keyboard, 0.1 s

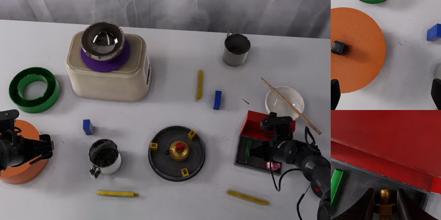R 304 963 338, -4 92 38, 100 2 8, 25. L -337 795 280, -6 92 40, 98 -1 17, 99. Camera 981, 0 90 44, 100 0 0

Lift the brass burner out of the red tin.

R> r5 x6
